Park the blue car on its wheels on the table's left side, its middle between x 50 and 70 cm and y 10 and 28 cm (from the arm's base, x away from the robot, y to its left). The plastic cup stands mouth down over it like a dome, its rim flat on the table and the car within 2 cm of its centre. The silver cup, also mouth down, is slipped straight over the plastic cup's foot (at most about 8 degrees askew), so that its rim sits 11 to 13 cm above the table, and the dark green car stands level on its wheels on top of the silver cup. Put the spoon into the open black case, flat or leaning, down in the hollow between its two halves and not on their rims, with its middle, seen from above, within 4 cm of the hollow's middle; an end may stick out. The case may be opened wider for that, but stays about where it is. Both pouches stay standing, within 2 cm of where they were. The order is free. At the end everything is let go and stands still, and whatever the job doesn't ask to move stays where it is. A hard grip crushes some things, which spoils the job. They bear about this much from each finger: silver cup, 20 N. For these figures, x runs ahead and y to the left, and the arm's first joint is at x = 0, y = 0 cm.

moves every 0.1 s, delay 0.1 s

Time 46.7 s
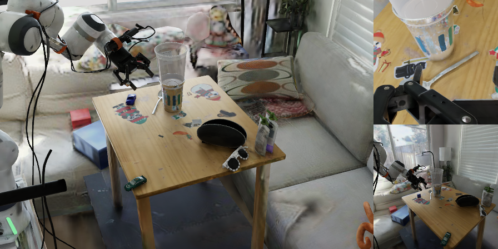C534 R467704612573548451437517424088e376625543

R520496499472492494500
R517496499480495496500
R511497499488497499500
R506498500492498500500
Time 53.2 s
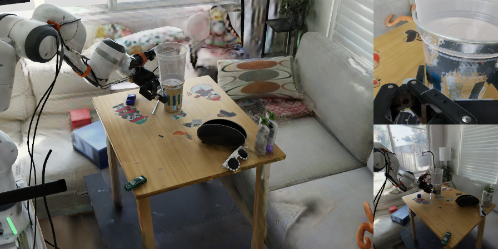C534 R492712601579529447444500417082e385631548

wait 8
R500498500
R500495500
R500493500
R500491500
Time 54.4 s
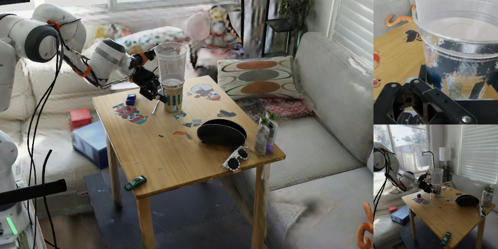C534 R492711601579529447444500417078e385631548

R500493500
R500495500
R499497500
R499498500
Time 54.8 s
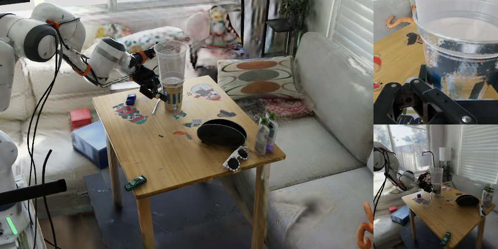C534 R492710601580529447444501417078e385630548

R499498500
R500498500
R500498499
R500498499
R500498499
R500498500
R500498500
R500498500
hold
R500494500
R499489500
R498481500504502498500
R496474501508503495500
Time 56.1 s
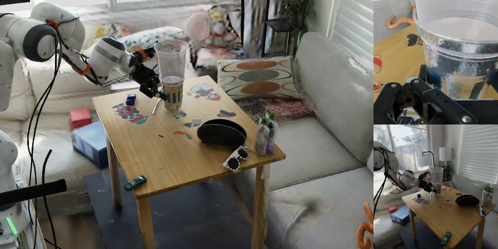C534 R492708601580529447445501417078e384629547

R490469502516505489500
R485468503523508484500
R480470503528509479500
R477472502531510477500
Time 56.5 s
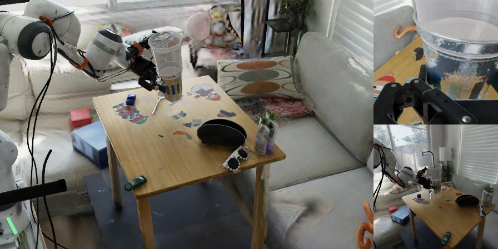C534 R491699602581529449443519420078e382627544

R475475502532510475500
R476476502532509474500
R477477502531508472500
R479477502530507471500
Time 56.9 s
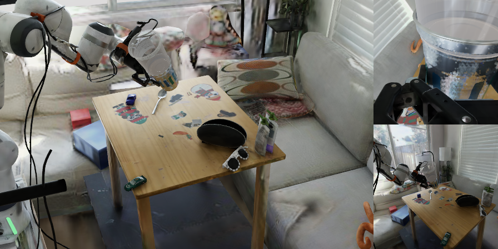C534 R485691604583526451446556437078e377624542

R481478502530506470500
R481479502530505470500
R482479502531504470500
R482479503531503469500
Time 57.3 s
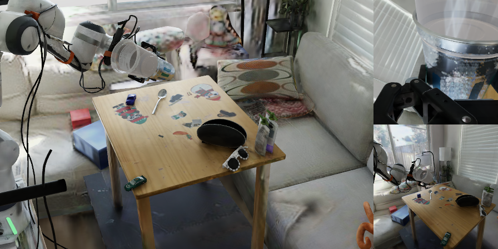C534 R479685605587515453467588466078e374623541

R482479503531502469500
R482479503530501469500
R482479503530499469500
R482479504530498469500
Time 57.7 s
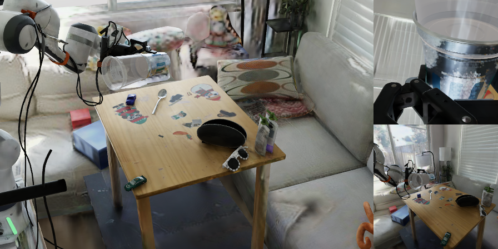C534 R475679607590503456495600496078e372622540

R482479504531496470500
R481479504531495471500
R481479504532494472500
R480479504532493472500
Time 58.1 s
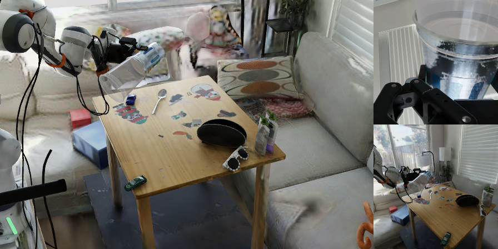C534 R471674608591491459522593528078e370621540

R480479504532491473500
R479479505532490473500
R478479505533490475500
R477478505533489476500
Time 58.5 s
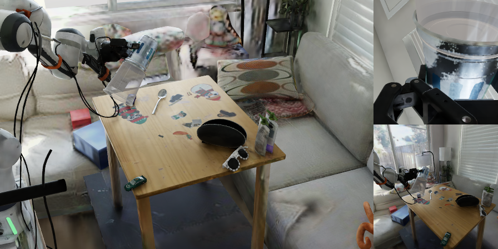C534 R466669610591481463539570559078e368621540

R476478506533488477500
R474478506534487478500
R472483507533487480500
R469488508533487482500
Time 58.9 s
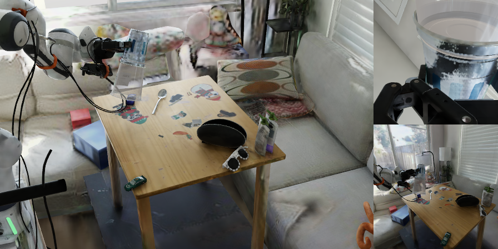C534 R460664612591475466542541581078e366620539

R474499507529489485500
R479508505525490487500
R488512502518494491500
R493513500513496493500
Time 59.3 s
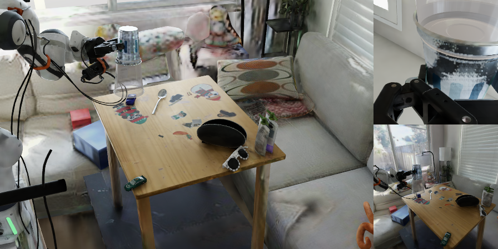C534 R453664614591472470533507594078e364620538

R496509500508499495500
R497506501504500497500
R497503502502501498500
R498502503
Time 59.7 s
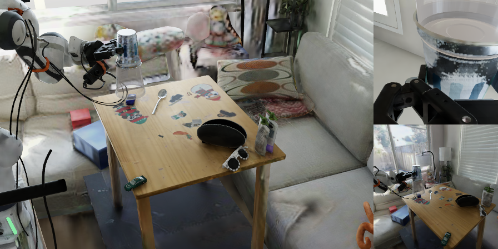C534 R453666614591472470531501595078e364620538

R498502503
R498502503
R498502503
R498502503
R498502503
R499502503
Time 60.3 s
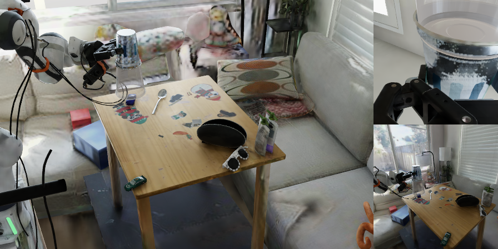C534 R452666614591471470531500595078e364620539

R500501503
R501500502
R502500501
hold
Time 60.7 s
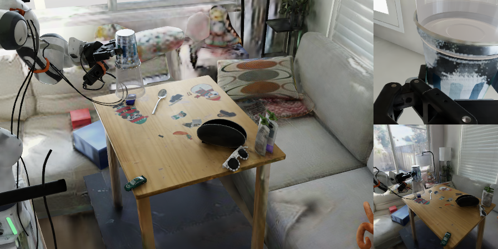C534 R452666615590470469532500595078e365620540

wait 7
R500503498
R500505499
R500513499
R500520500
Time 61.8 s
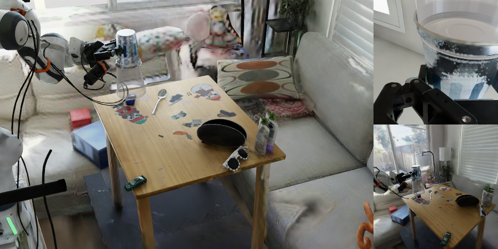C534 R452667615590471469532500595078e365621541

R500523500
R499523500
R499519499
R499515499
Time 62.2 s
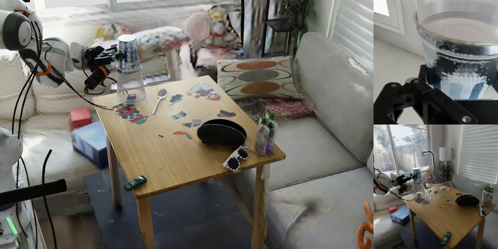C534 R452673615591471469532500595078e366622543

R499511498
R499508498
R499505498
R499503498
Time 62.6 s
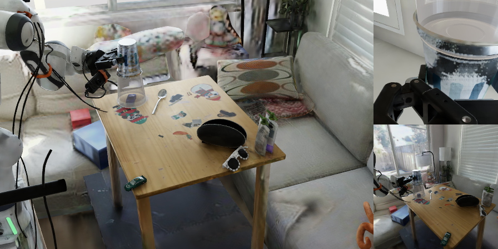C534 R452676615591471469532500595078e367623545

R499502498501500500510
R499502498501500500510
R500502498500500500508
R500502499
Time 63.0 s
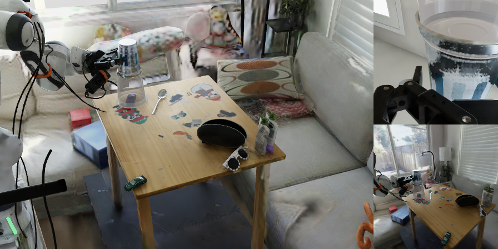C534 R452676615590471469532500595088e367623545

R500502499
R499502499
R499502499
R499502499
R500502499
R500502499
R500502499
R500502499
R500502499
R500501499
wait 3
R495498501
R490496503
R476489510
R464483516
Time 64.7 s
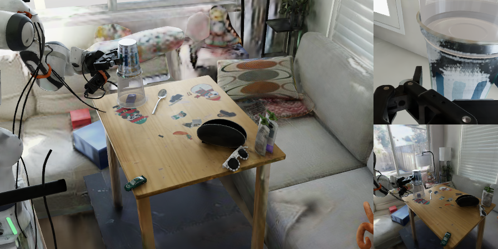C534 R450676616590470469532500595088e366623546

R457473520499500504500
R455466522497500508500
R472454514495499515460
R489444504493498521460
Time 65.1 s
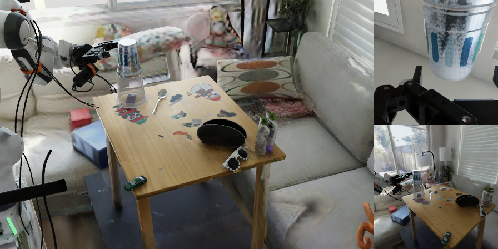C534 R439671621591472470532502595087e363622544

R504449483490496526460
R510457466489494529460
R508475447487490533469
R504492434485486535478
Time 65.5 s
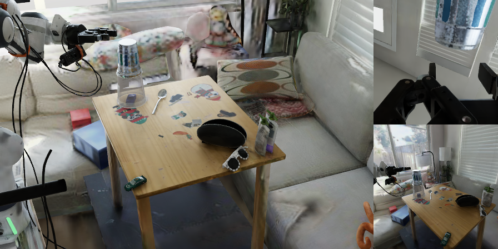C534 R438658619596494472529516594053e357617529

R500505427483482537487
R498513424483479537500
R505519430483476537500
R511523438484474537500
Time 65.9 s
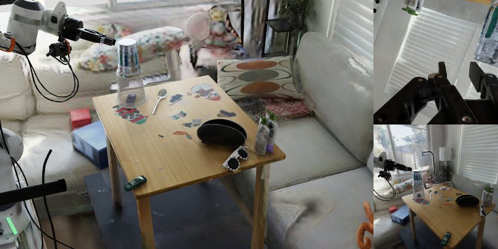C534 R440659600594529482506538592036e348614500

R525526459486471536500
R535527479487469535500
R543525502489467533500
R547523518490466532500
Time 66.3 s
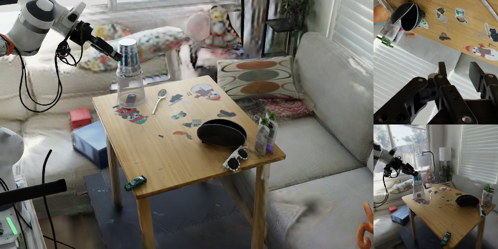C534 R450669585575566500462544581036e349619481

R548523528492465530500
R550524534493465528500
R548532534495466525500
R545538532496466522500
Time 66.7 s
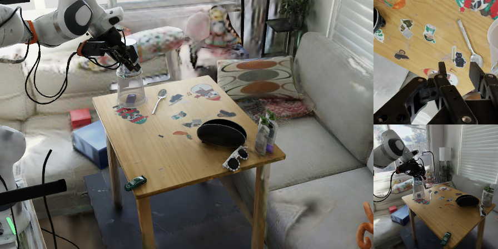C534 R462680590543589516424526560036e361618485

R538546527499468519500
R533550522500469516500
R527546516501474512500
R523541512502479508500
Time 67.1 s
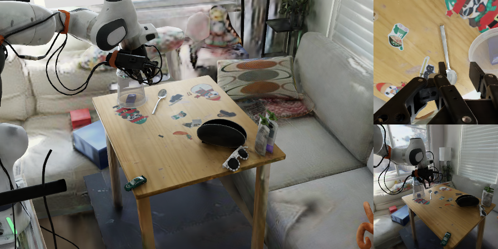C534 R467696595516595525407506537036e371616497

R520528509501485502500
R517518507500489499500
R515506506500493497500
R513498505500496496500
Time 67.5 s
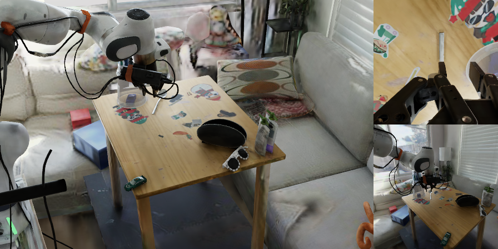C534 R469707597504596528403497524036e373616509

R513494503500497496500
R511492501501497496500
R511493501501498497500
R510493500501498497500
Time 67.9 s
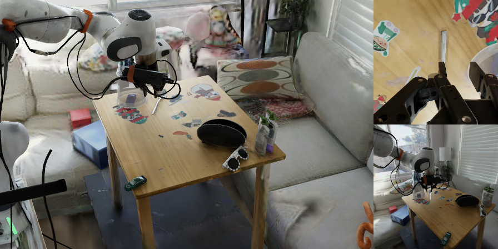C534 R470708597504596528403497522036e373616512

R509494501501498497500
R509494501501498497500
R509494501500498497500
R509494501500498497500
R509494501500498497500
R509494501501498497500
R509494501501498497500
R508494500501498497500
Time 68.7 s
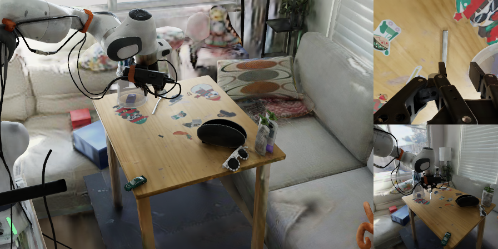C534 R471707597504596528403498522036e373616512

R507496500500498497500
R506496500
R506496500
R506496500
R506496500
R506496500
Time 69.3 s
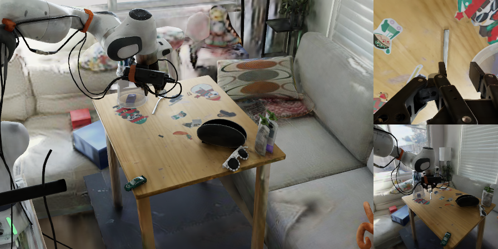C534 R471707597504596528402498522036e373616513

R506497500
R505498500
R503500499
R503500499
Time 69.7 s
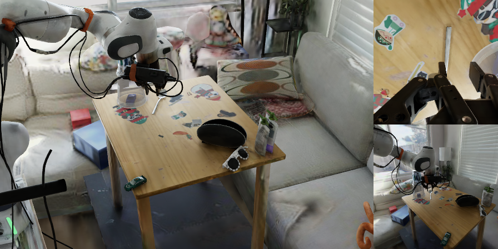C534 R472706598505596529402499520036e373616513

R502501499
R502500499
R502500499
R502500499
R502500499
R502500499
R502501498
R502501498
R501501498
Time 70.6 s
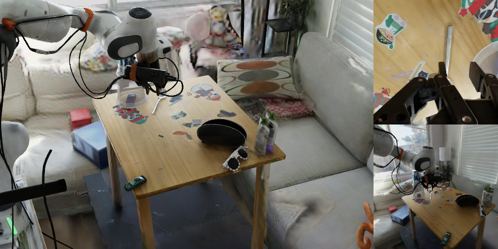C534 R472706598506596529402500520036e373616513

R501501498
R501505498
R501510498
R501522498
R501534498500501500500
R500541500
R501543501
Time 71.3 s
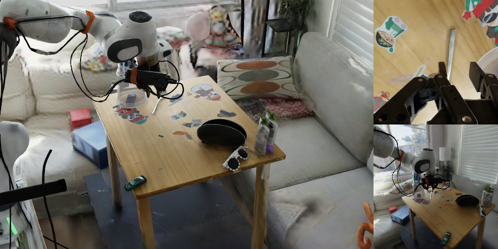C534 R473710598506596528402501520036e373616516

R501537502500502501500
R503531503
R503523502
R503517502
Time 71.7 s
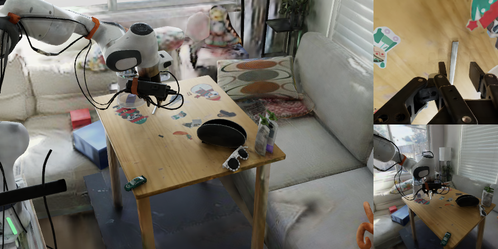C534 R473721599506596528402500521036e371617526

R501511502
R501506502
R500503502
R500501502
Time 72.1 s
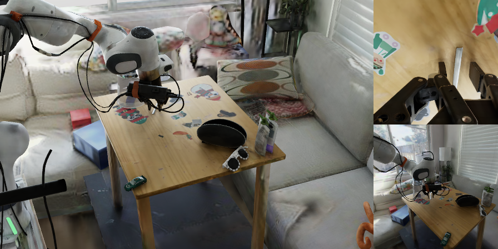C534 R473723599507596526402501521036e371618530

R500501502502501501464
R499501502502501501464
R499501502502501501467
R499501502502501501476
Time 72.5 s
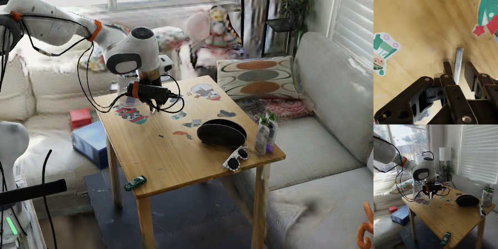C534 R473724599507596526402501521019e371618530

R499501502502501501485
R499501502502501501493
R499501502502501501493
R499501501502500500494
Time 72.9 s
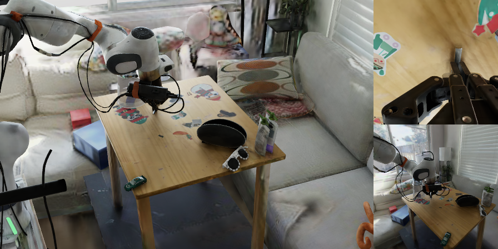C534 R474724599507596527402501522006e371618530

hold
R498501501
R498501500
R498501500
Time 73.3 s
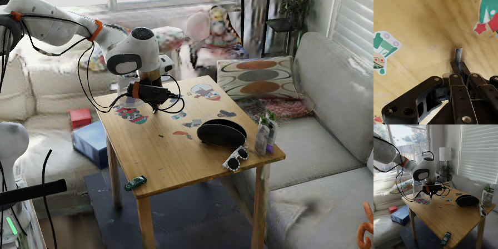C534 R474723599507596528402501522006e371618530

R498501500
R498501500
R498501500
R498501499
R498501499
R498501499
R497501499
R497501499
R497501499
R497501499
R497501499
R497501499
R497501499
R497501499
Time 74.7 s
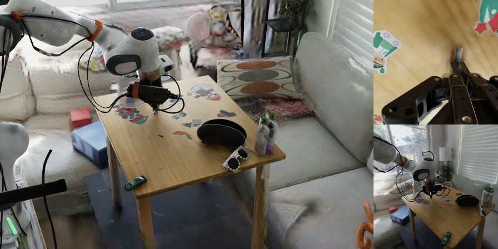C534 R474723600507596528402501522006e371618529

R497501499
R498501499
R498501500
hold
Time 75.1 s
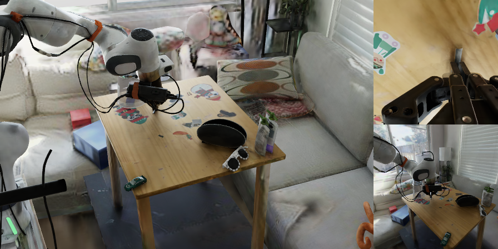C534 R473723599507595529402500522006e371618528

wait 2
R499496500
R499491500
R502479497498503502494
R505466495498506503494
R516455486496516507494
R528447478494524509494
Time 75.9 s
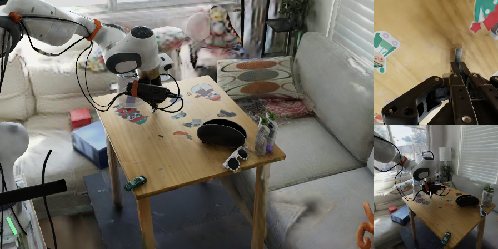C534 R473719599506596528403498526006e372617527

R538447468491533511494
R545450463488538512494
R547457463485542511494
R548463466483544511494
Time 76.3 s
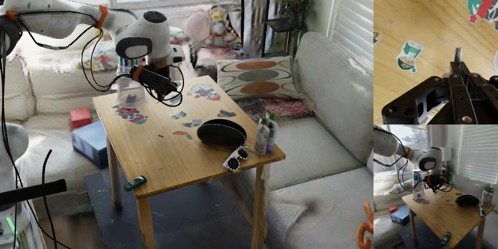C534 R483705588500597524418487556006e374619528

R547468472482546510494
R546471475480546509494
R546474477479546507494
R546475478479546507494
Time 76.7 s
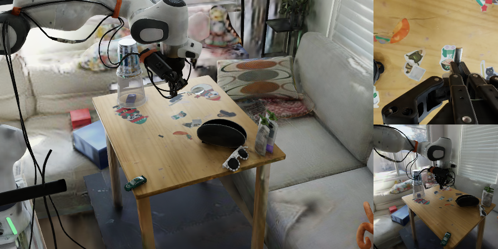C534 R494695577497599512452488587006e381625539

R547477477479546505494
R549478475479545505494
R549485474480542503494
R548492474481538503494
